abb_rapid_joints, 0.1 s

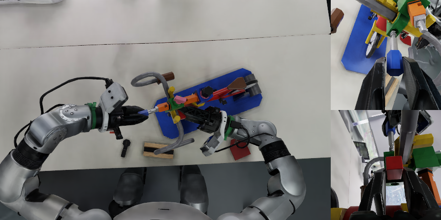R joints -45 -58 50 19 -33 -58 -34, 276 -38 174, 24 95 19, 9 -22 97, 16. L joints -66 78 -40 -12 -104 55 -27, 262 59 198, 14 -86 -50, -77 -41 49, 16. Camera 176 -7 862, 15 2 -99, 3 -100 -1
T_ROB_R: MoveAbsJ [-44.6,-58.3,50.0,18.6,-32.6,-57.6,-34.0], vmax, fine, tool0;
T_ROB_R: g_MoveTo 15.9;
T_ROB_L: MoveAbsJ [-65.8,78.1,-39.9,-11.6,-103.6,55.4,-26.8], vmax, fine, tool0;
T_ROB_L: g_MoveTo 16.0;

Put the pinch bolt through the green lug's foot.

T_ROB_R: g_MoveTo 0.0;
T_ROB_L: MoveAbsJ [-63.8,78.9,-39.4,-13.8,-105.1,53.2,-24.4], vmax, fine, tool0;
T_ROB_L: g_MoveTo 0.0;
